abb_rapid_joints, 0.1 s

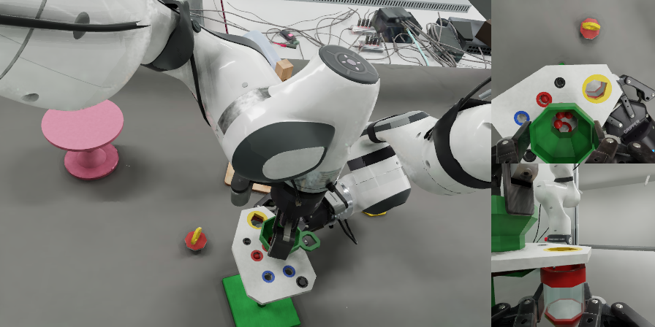R joints 77 51 -36 -125 128 73 -155, 264 40 113, -36 93 3, 93 36 0, 40. L joints -22 9 -46 -123 8 129 -143, 210 13 205, 0 1 -100, 94 -33 0, 68. Camera -116 197 787, 63 -19 -75, -13 -98 14
T_ROB_R: MoveAbsJ [76.6,50.6,-35.7,-124.9,127.7,72.5,-154.5], vmax, fine, tool0;
T_ROB_R: g_MoveTo 40.4;
T_ROB_L: MoveAbsJ [-21.7,9.4,-45.8,-122.8,8.1,128.7,-143.1], vmax, fine, tool0;
T_ROB_L: g_MoveTo 67.9;

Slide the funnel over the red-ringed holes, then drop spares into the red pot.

T_ROB_R: g_MoveTo 0.6;
T_ROB_L: MoveAbsJ [-22.0,10.0,-45.8,-122.4,8.6,128.7,-143.6], vmax, fine, tool0;
T_ROB_L: g_MoveTo 28.1;
